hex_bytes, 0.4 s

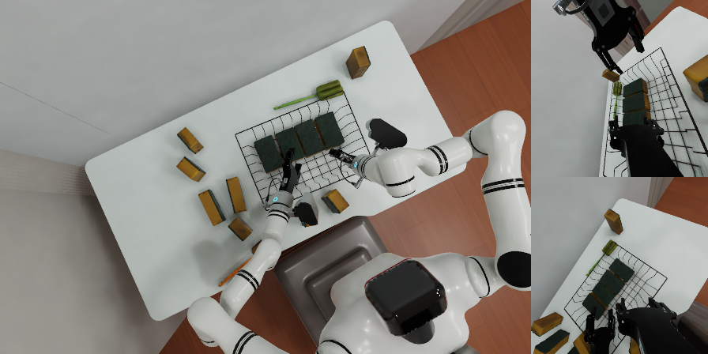R 216 1036 136, -14 97 21, 85 23 -48, 61. L 86 1106 144, 26 52 81, 32 74 -58, 61. Camera 1225, 0 100 8, 100 0 0

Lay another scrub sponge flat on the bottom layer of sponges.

8008008008008008000006CC76472A8B464C4E5000
